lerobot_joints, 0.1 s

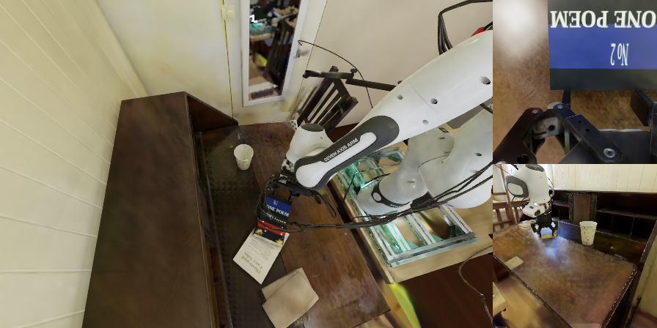R joints -19 4 2 -152 48 157 63, 418 -111 27, 19 24 -95, 82 -56 3, 67. Camera 637 126 746, -13 -51 -85, -97 23 1
{"j1.pos": -18.9, "j2.pos": 4.5, "j3.pos": 1.7, "j4.pos": -151.6, "j5.pos": 48.2, "j6.pos": 157.2, "j7.pos": 62.9, "grip.pos": 75}

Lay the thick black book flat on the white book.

{"j1.pos": -17.7, "j2.pos": 3.3, "j3.pos": 2.0, "j4.pos": -151.6, "j5.pos": 45.5, "j6.pos": 156.3, "j7.pos": 69.0, "grip.pos": 75}
